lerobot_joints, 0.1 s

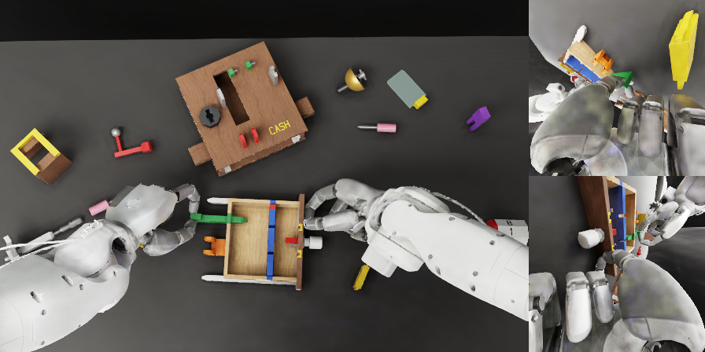R joints 67 -43 -10 80 -35 -5 -18, 412 -91 25, -20 79 -58, -58 38 72, 0, tips -42 -88 187, -40 -93 186, -23 -75 100, -5 -78 94, 15 -85 83. L joints 84 -39 -39 81 -71 -26 -2, 435 91 33, -4 -51 -86, 100 -7 -1, 8, tips -37 89 190, -37 103 190, -17 77 102, 2 78 96, 21 80 84. Camera 260 -6 1026, 23 -3 -97, -11 -99 0
{"right_j1.pos": 67.2, "right_j2.pos": -42.7, "right_j3.pos": -9.9, "right_j4.pos": 80.2, "right_j5.pos": -34.9, "right_j6.pos": -4.5, "right_j7.pos": -18.1, "right_grip.pos": 0, "right_thumb_x.pos": -42.0, "right_thumb_y.pos": -87.8, "right_thumb_z.pos": 187.5, "right_index_x.pos": -39.6, "right_index_y.pos": -92.8, "right_index_z.pos": 186.4, "right_middle_x.pos": -23.3, "right_middle_y.pos": -75.0, "right_middle_z.pos": 99.7, "right_ring_x.pos": -4.6, "right_ring_y.pos": -78.2, "right_ring_z.pos": 94.3, "right_little_x.pos": 15.0, "right_little_y.pos": -85.1, "right_little_z.pos": 83.4, "left_j1.pos": 84.3, "left_j2.pos": -38.6, "left_j3.pos": -39.0, "left_j4.pos": 81.5, "left_j5.pos": -70.5, "left_j6.pos": -26.5, "left_j7.pos": -1.7, "left_grip.pos": 8, "left_thumb_x.pos": -36.8, "left_thumb_y.pos": 88.6, "left_thumb_z.pos": 190.1, "left_index_x.pos": -37.0, "left_index_y.pos": 103.2, "left_index_z.pos": 189.8, "left_middle_x.pos": -16.9, "left_middle_y.pos": 76.6, "left_middle_z.pos": 102.1, "left_ring_x.pos": 1.9, "left_ring_y.pos": 78.5, "left_ring_z.pos": 95.6, "left_little_x.pos": 21.4, "left_little_y.pos": 80.2, "left_little_z.pos": 84.4}

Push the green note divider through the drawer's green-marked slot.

{"right_j1.pos": 67.2, "right_j2.pos": -42.7, "right_j3.pos": -9.9, "right_j4.pos": 80.2, "right_j5.pos": -34.9, "right_j6.pos": -4.5, "right_j7.pos": -18.1, "right_grip.pos": 0, "right_thumb_x.pos": -42.1, "right_thumb_y.pos": -87.6, "right_thumb_z.pos": 187.6, "right_index_x.pos": -39.6, "right_index_y.pos": -92.8, "right_index_z.pos": 186.5, "right_middle_x.pos": -23.3, "right_middle_y.pos": -75.0, "right_middle_z.pos": 99.7, "right_ring_x.pos": -4.6, "right_ring_y.pos": -78.2, "right_ring_z.pos": 94.3, "right_little_x.pos": 15.0, "right_little_y.pos": -85.1, "right_little_z.pos": 83.4, "left_j1.pos": 84.3, "left_j2.pos": -38.2, "left_j3.pos": -38.9, "left_j4.pos": 81.7, "left_j5.pos": -70.6, "left_j6.pos": -26.6, "left_j7.pos": -2.3, "left_grip.pos": 0, "left_thumb_x.pos": -36.9, "left_thumb_y.pos": 88.5, "left_thumb_z.pos": 190.2, "left_index_x.pos": -36.9, "left_index_y.pos": 103.1, "left_index_z.pos": 189.7, "left_middle_x.pos": -16.9, "left_middle_y.pos": 76.5, "left_middle_z.pos": 102.2, "left_ring_x.pos": 1.9, "left_ring_y.pos": 78.5, "left_ring_z.pos": 95.6, "left_little_x.pos": 21.4, "left_little_y.pos": 80.2, "left_little_z.pos": 84.3}
